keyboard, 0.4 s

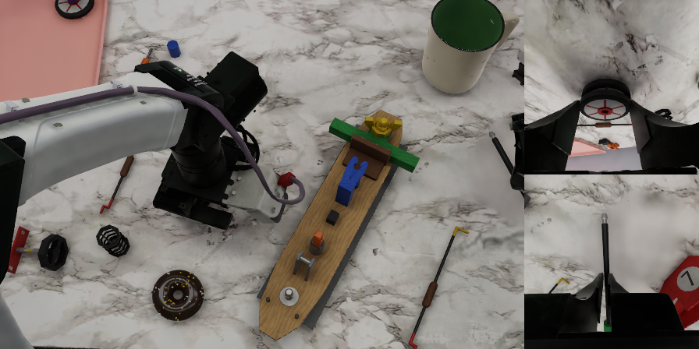R 312 640 279, -13 88 45, 96 0 27, 7. L -135 673 285, 0 100 -1, -32 -1 -95, 67. Camera 697, -5 91 41, 100 5 0

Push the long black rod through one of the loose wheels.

R> a25 r34 w3 i5 q14 l3 x7 L> d8 r29 i1 e2 l2 x12
